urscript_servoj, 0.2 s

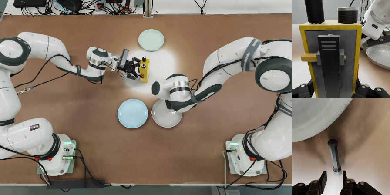R joints 22 35 36 -124 -48 102 -8, 293 -266 31, 12 -69 -71, 98 20 -3, 34. L joints 21 66 -57 -113 -51 151 140, 451 38 75, -22 -93 -31, -97 23 -1, 71. Camera -91 17 1055, 35 1 -94, 0 -100 -1
servoj([0.3797, 0.6116, 0.6349, -2.1676, -0.8379, 1.7879, -0.1345]) # right
rq_move(157) # right
servoj([0.3673, 1.1564, -0.9885, -1.9740, -0.8900, 2.6391, 2.4366]) # left
rq_move(50) # left

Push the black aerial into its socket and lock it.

servoj([0.3899, 0.6314, 0.6159, -2.1735, -0.8782, 1.8071, -0.1126]) # right
rq_move(159) # right
servoj([0.3641, 1.1621, -0.9824, -2.0118, -0.8998, 2.6738, 2.4554]) # left
rq_move(165) # left
